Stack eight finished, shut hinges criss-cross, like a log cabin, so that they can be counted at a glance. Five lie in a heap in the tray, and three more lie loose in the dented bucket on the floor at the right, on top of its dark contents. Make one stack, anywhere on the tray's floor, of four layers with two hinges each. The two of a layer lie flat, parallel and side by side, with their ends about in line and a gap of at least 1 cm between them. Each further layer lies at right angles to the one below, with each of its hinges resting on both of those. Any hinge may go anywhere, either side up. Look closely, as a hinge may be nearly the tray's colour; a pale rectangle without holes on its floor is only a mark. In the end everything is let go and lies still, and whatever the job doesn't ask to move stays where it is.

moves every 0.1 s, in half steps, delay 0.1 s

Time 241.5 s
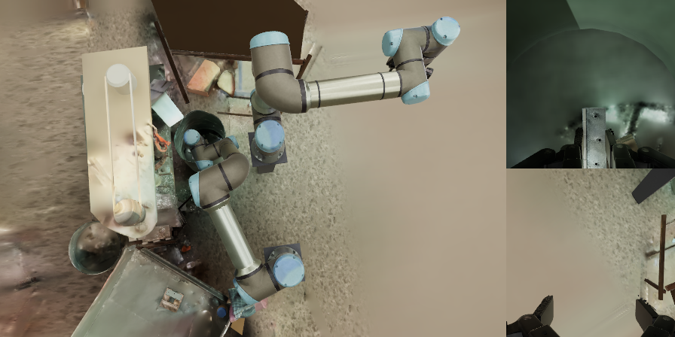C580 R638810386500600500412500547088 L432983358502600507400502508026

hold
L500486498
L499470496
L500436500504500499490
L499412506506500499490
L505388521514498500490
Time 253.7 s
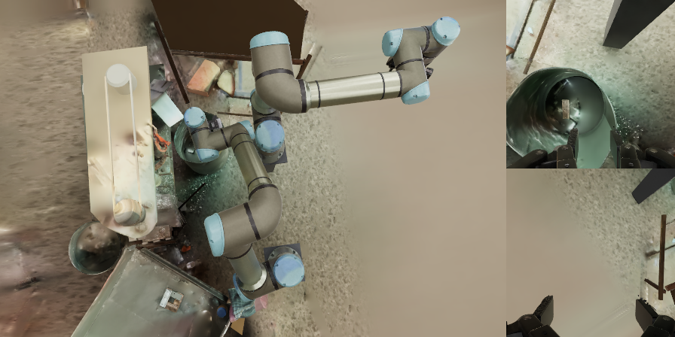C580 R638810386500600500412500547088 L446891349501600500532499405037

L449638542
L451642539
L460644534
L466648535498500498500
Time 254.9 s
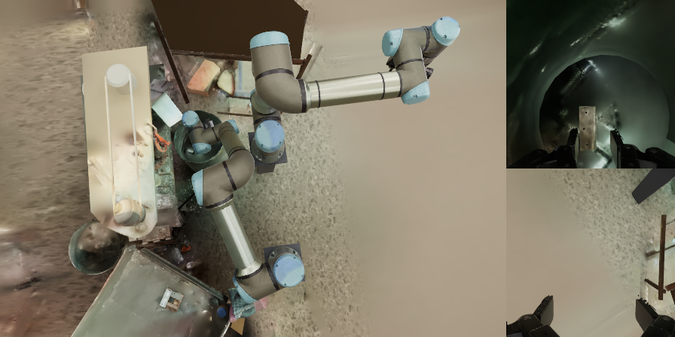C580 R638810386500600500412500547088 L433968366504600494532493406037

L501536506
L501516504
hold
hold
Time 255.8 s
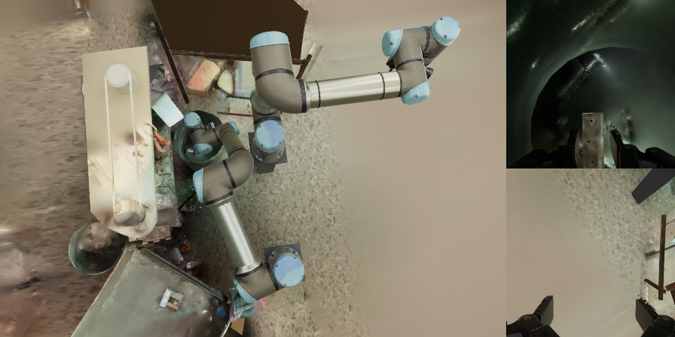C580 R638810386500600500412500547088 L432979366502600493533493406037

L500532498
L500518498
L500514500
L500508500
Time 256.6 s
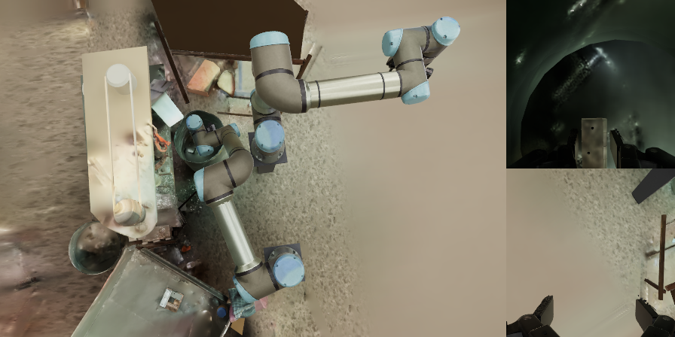C580 R638810386500600500412500547088 L432984366501600493533493406037

L500500500500500500463
L500500500500500500465
L500500500500500500473
L500500500500500500473
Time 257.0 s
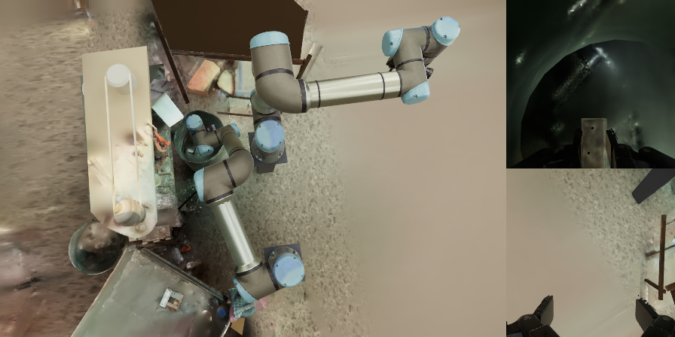C580 R638810386500600500412500547088 L432984365501600493533493406028

L500500500500500500473
L500482502
L500466502
L499434504504510501490
L497416506506522501490
L497412506512552504490
L495424505515572507490
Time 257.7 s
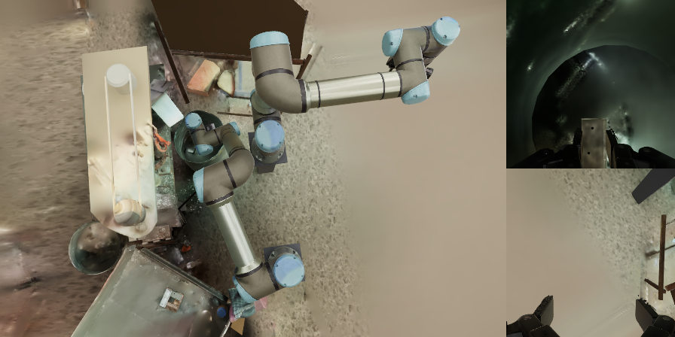C580 R638810386500600500412500547088 L432971366500600495521496402028

L494430501518590513490
L494430501518592515490
L494428499515594519490
L496428501513594520490
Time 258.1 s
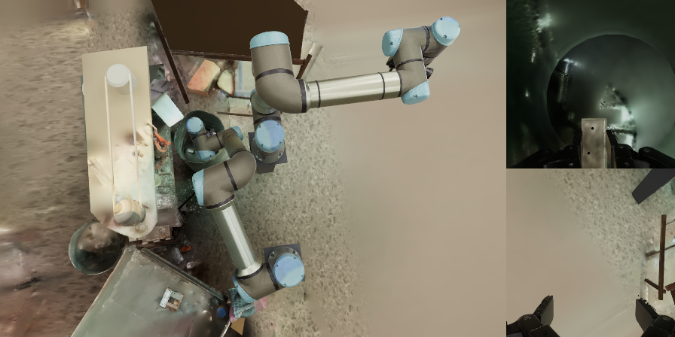C580 R638810386500600500412500547088 L431959366492599509463505407028

L494432501513588522490
L496436501510584524490
L496452499507562519490
L496462501504544515490
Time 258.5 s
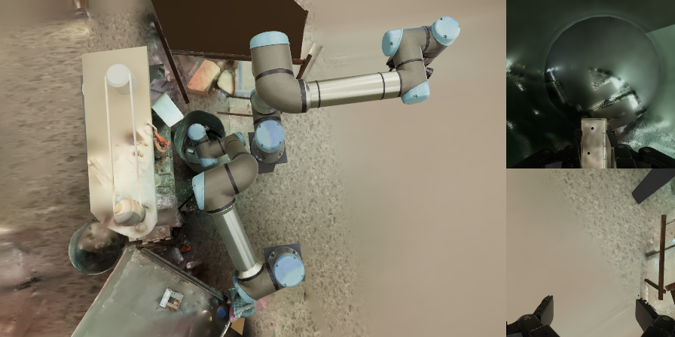C580 R638810386500600500412500547088 L430948366486597521421502439028

L498482502503520507490
L498488502501508504490
L498496500
hold
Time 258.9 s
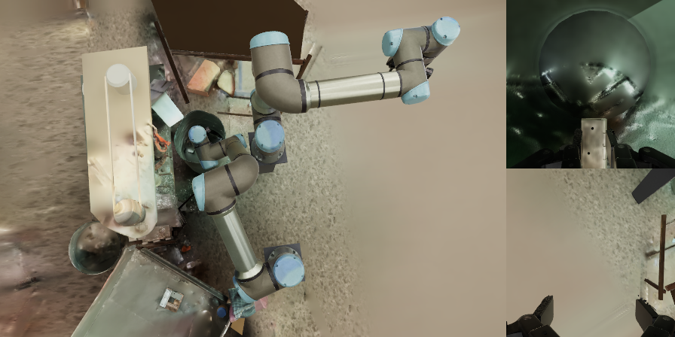C580 R638810386500600500412500547088 L430946366485596523416500446028

L500496502
L502496502
hold
hold
hold
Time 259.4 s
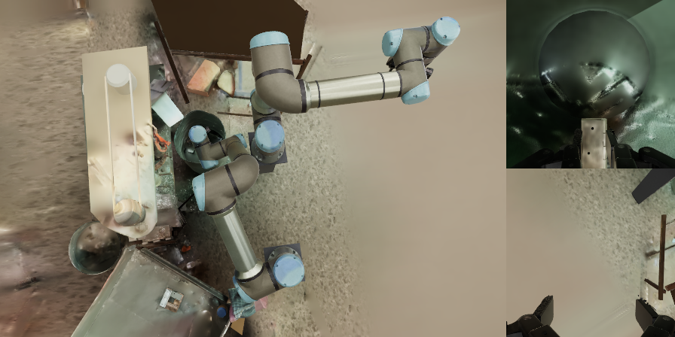C580 R638810386500600500412500547088 L430946366485596523416500446028

hold
L503482496496500497490
L507466493491500492490
L517426484484500487490
L522400479478500484490
L530370475478500486490
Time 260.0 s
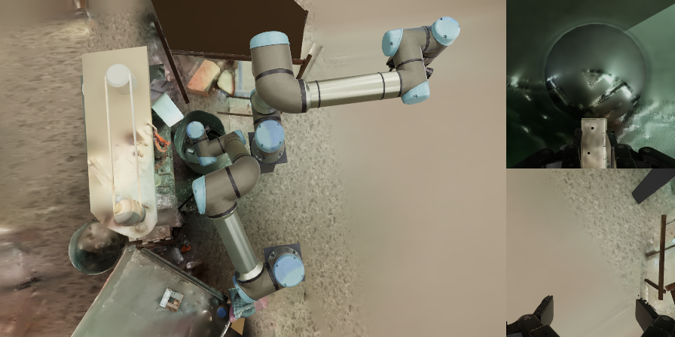C580 R638810386500600500412500547088 L433935363491599514416500446028

L537364472478500486490
L546358469482500489490
L548358467485500490490
L552358464493500495490
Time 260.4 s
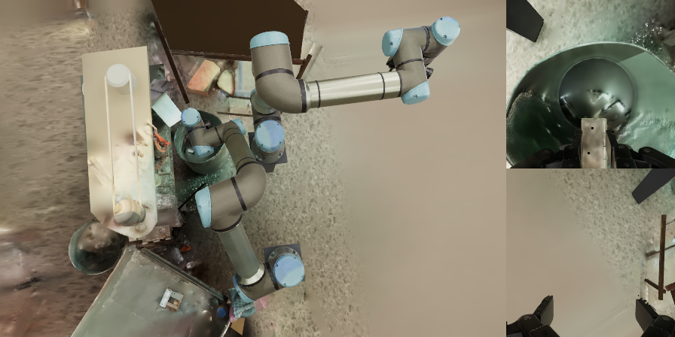C580 R638810386500600500412500547088 L440910358499600501416500446028

L557360461
L558364453498502500490
L556366444
L548372429500506500490
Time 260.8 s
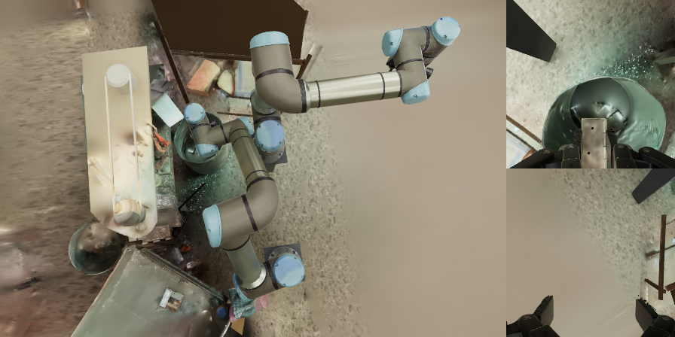C580 R638810386500600500412500547088 L450884349500600499415500447028

L544376418500508500490
L536386403500512500490
L529394393500512500490
L518412377500514500490
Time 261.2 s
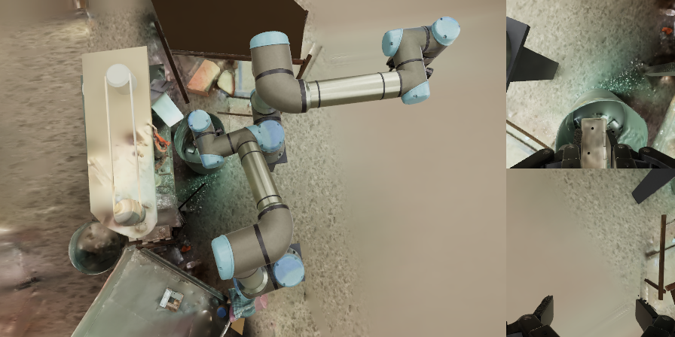C580 R638810386500600500412500547088 L458863332500600500412500452028

L509420370500516500490
L503438359500520500490
L497446356500520500490
L492462351500522500490
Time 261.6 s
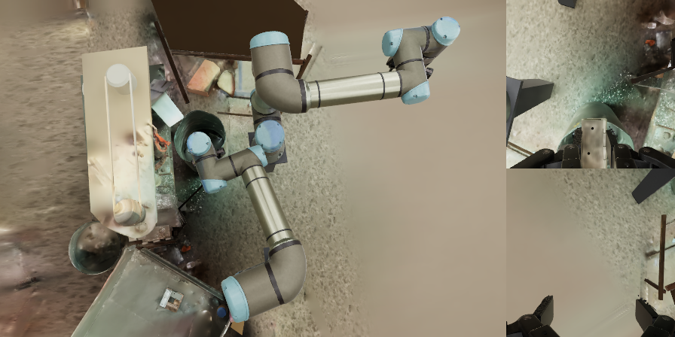C580 R638810386500600500412500547088 L459850307500600500407500462028

L488470352500522500490
L482484349500524500490
L480494349500524500490
L476508348500524498490
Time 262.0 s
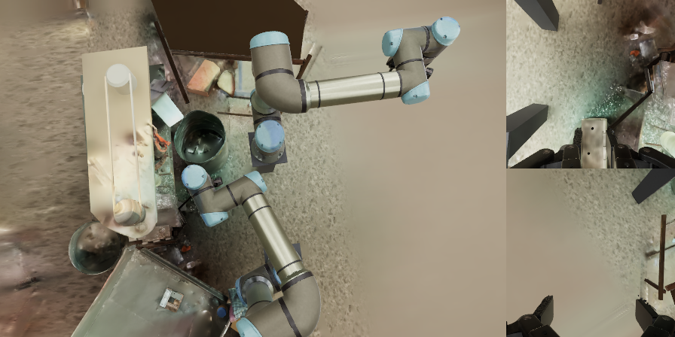C580 R638810386500600500412500547088 L456846280500600500403500476028

L474518350500524498490
L467532355500524500490
L465538356500526500490
L462544358500526500490
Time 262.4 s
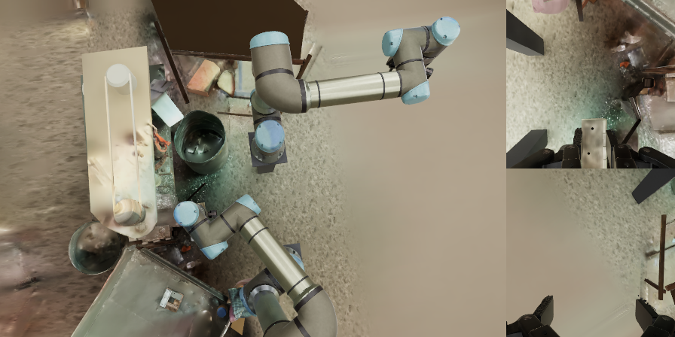C580 R638810386500600500412500547088 L450851253500600500400500492028

L460542358500526500490
L458544359500524500490
L456542361500526500490
L454544361500526498490
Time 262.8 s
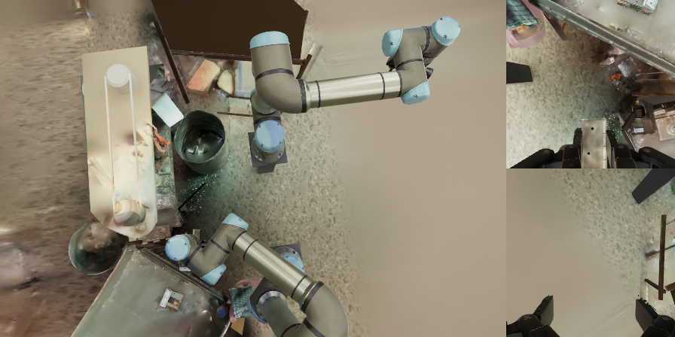C580 R638810386500600500412500547088 L443858228500600500400500508028

L454544361500526498490
L451546362500526498490
L449544364502526500490
L447544362502526500490
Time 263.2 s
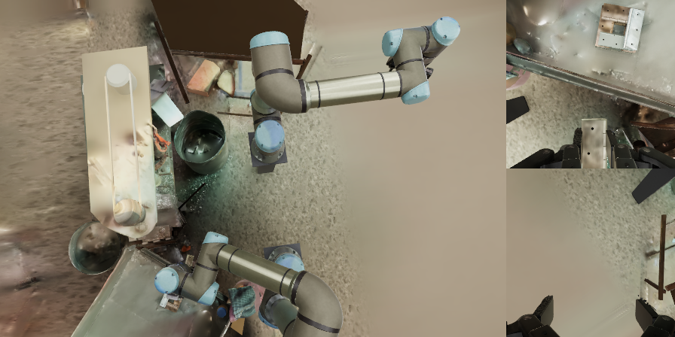C580 R638810386500600500412500547088 L434866202501600501403500525028

L447544364502524500490
L450546370502518498490
L451550379502514500490
L464542409500508500490
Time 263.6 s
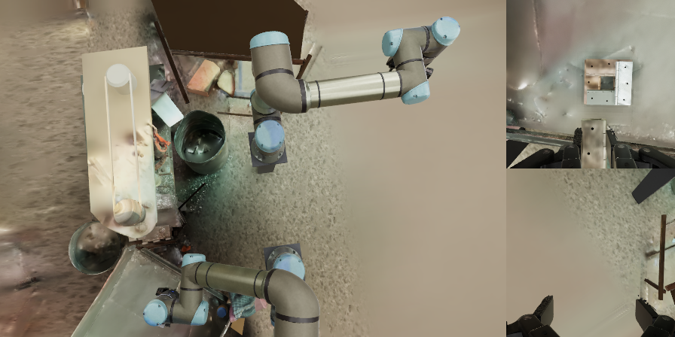C580 R638810386500600500412500547088 L425874178501600502407500536028

L474532435
L489516470
L494508487
hold
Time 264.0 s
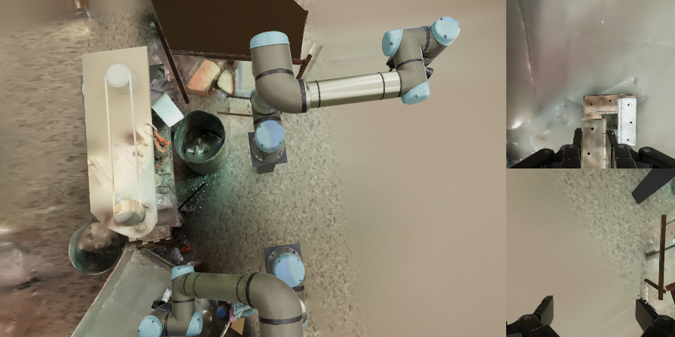C580 R638810386500600500412500547088 L421878170500600502408500538028

hold
L496520489
L491536480
L491556478
L495562483
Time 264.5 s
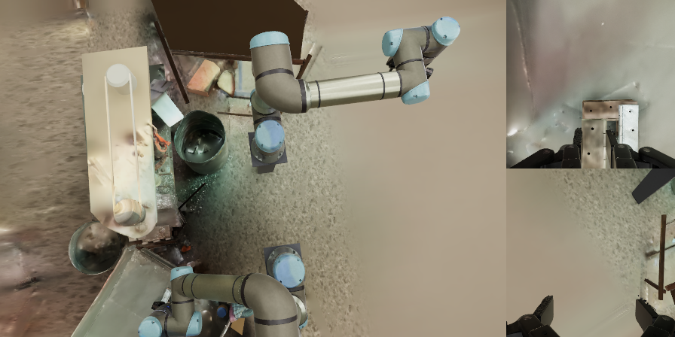C580 R638810386500600500412500547088 L420883168500600502408500538028

L499550492
L501530494
L500512498
L500508498
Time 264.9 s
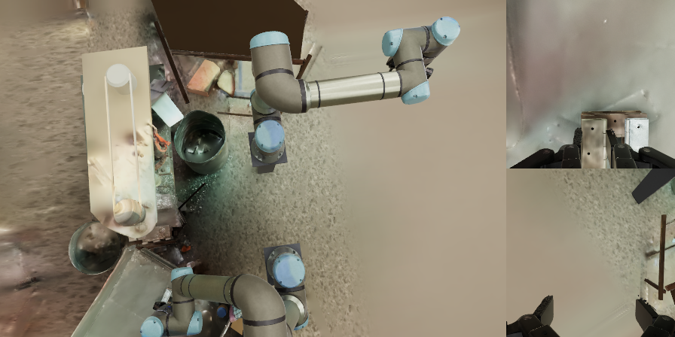C580 R638810386500600500412500547088 L420890167500600502408500538028

L502502500500500498514
L502500500500500498510
L502500500500500498510
hold
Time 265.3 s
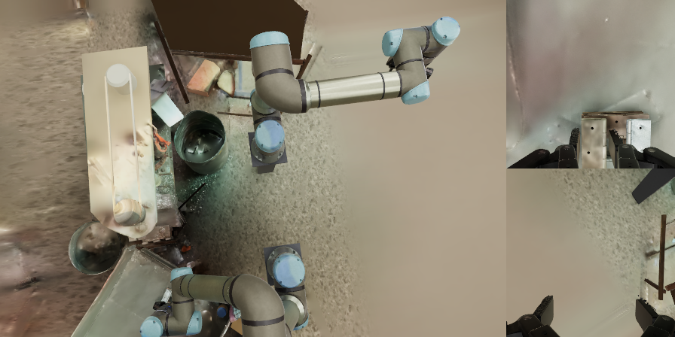C580 R638810386500600500412500547088 L420890167501600502408501538038

hold
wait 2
L500482500
L500462500
L499420506500500502540
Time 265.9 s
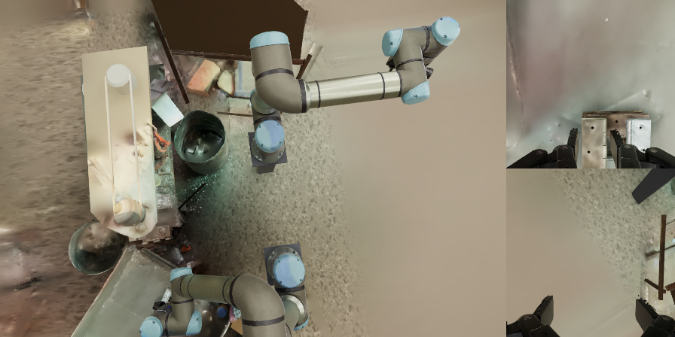C580 R638810386500600500412500547088 L420888167502600502408501538037

L498392512500500502540
L495380544498500502540
L494388572498500502535
L494418574498500502524
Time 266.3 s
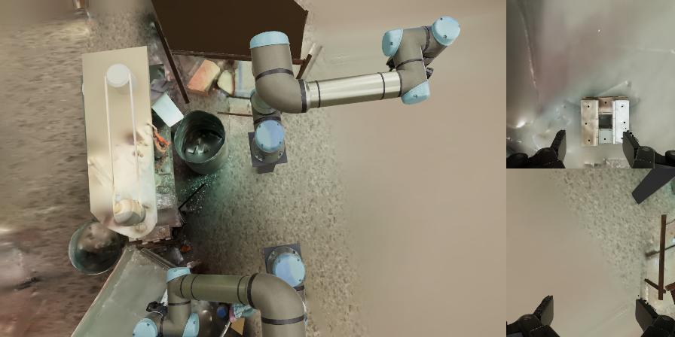C580 R638810386500600500412500547088 L420868173501600501408501538075

L495440556498500502512
L498474526
L500488512
hold
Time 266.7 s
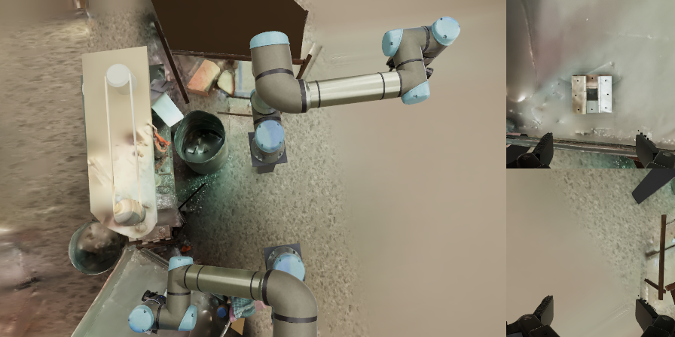C580 R638810386500600500412500547088 L419861180501600500408501538087

hold
hold
hold
hold
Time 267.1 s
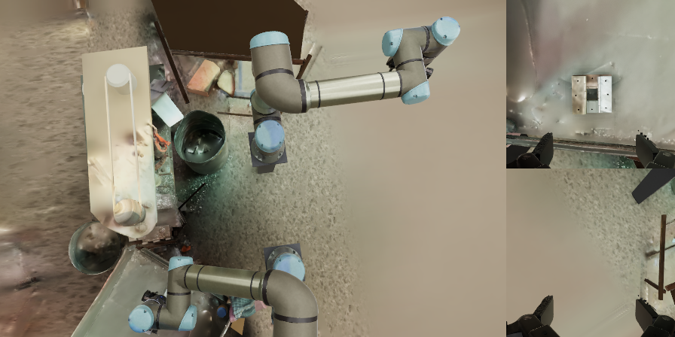C580 R638810386500600500412500547088 L419861180500600500408500538087

hold
hold
hold
hold
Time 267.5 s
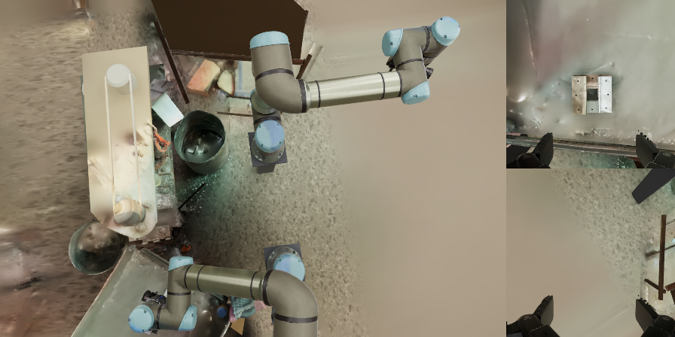C580 R638810386500600500412500547088 L419861180500600500408500538087

hold
hold
hold
hold
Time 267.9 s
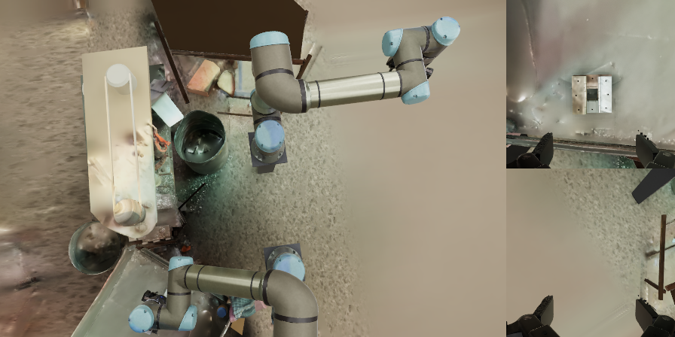C580 R638810386500600500412500547088 L419861180500600500408500538087

done
